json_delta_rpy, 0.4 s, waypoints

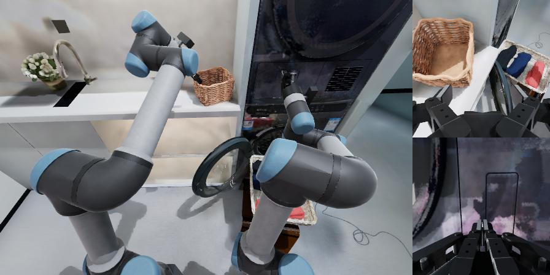R 692 -328 298, 98 0 18, 18 0 -98, 1. L 652 66 322, 26 -52 -81, -90 -44 0, 85. Camera -90 12 723, 69 2 -72, 0 -100 -3

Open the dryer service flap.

{"right": {"position": {"x": 6.0, "y": 1.4, "z": 0.2}, "rotation": {"roll": 0.0, "pitch": 0.1, "yaw": 0.0}, "grip": 0.00}, "left": {"position": {"x": 0.1, "y": 0.0, "z": -0.2}, "rotation": {"roll": 0.0, "pitch": 0.1, "yaw": 0.1}}}
